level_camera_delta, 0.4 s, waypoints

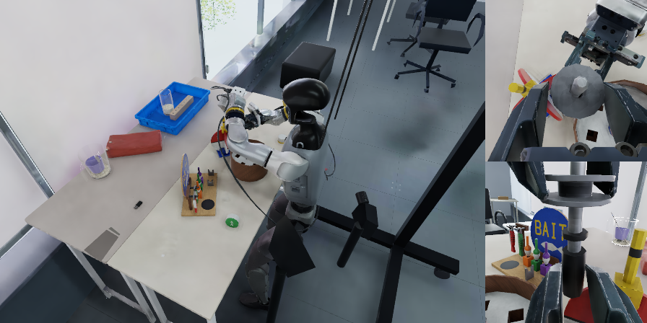R -21 807 1016, -78 -9 -62, -62 -4 78, 17. L -15 741 1017, 18 77 61, 93 7 -37, 40. Camera 966, 1 70 71, 100 -1 0

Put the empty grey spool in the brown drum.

R500500500500500500483 L505458501501500499460
